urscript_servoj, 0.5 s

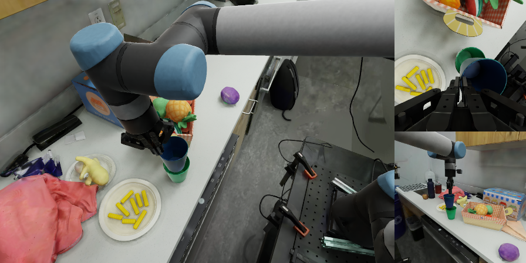R joints -173 -71 82 -93 -95 58, 570 188 186, -13 -11 -99, -75 -64 17, 3. Camera 335 411 631, 30 -56 -77, -88 -48 0
servoj([-3.0115, -1.2312, 1.4296, -1.6263, -1.6582, 1.0064])
rq_move(245)

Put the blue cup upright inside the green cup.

servoj([-3.0272, -1.2403, 1.4351, -1.6313, -1.6619, 0.9908])
rq_move(255)
